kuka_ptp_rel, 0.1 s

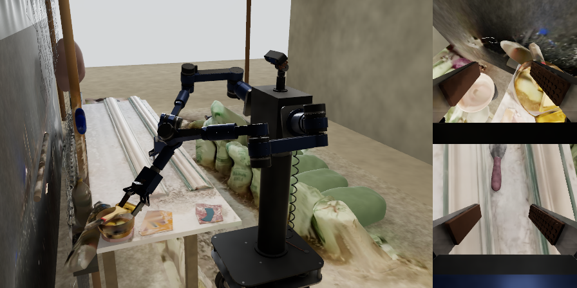R joints -2 72 -65 -96 -101 -25, 506 -324 70, -4 -50 -86, -100 8 0, 72. L joints -1 64 -53 124 -64 95, 773 330 153, 68 31 -67, 46 -88 6, 74. Torso joints 51. Base. Camera 882 1638 885, -32 -88 -34, -94 34 0

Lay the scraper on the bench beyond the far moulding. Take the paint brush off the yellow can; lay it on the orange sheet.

R: GRIP(75.4)
L: GRIP(74.9)
SET_base({forward 0.0, left -5.2, turn_left 0.00})
